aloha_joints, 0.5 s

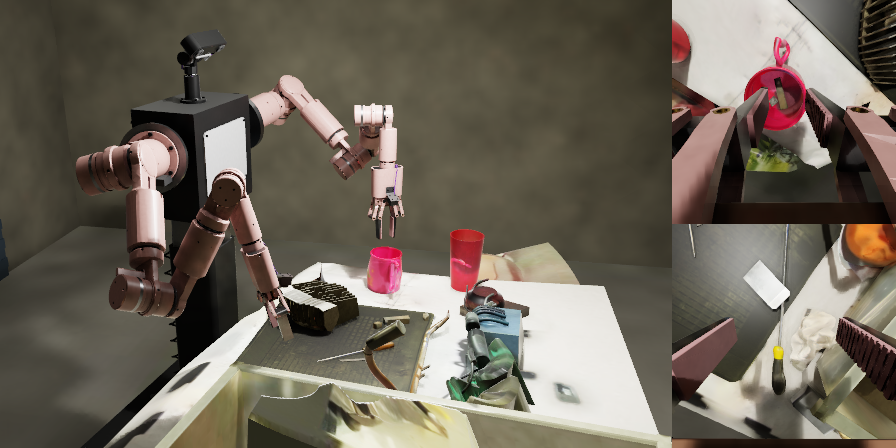R joints -72 55 122 -128 56 136 -17, 391 -432 174, 29 3 -96, 64 -75 17, 81. L joints -142 -93 128 -92 -41 121 -23, 423 196 174, 1 -4 -100, -73 -68 2, 34. Camera 940 -1614 885, -32 88 -34, 94 34 0
[-2.480, -1.629, 2.226, -1.603, -0.721, 2.105, -0.408, 0.41, -1.256, 0.955, 2.123, -2.237, 0.982, 2.374, -0.294, 1.00]

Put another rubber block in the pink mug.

[-2.289, -1.889, 2.499, -1.606, -0.120, 1.835, -1.104, 0.61, -1.256, 0.955, 2.123, -2.237, 0.982, 2.374, -0.294, 1.00]
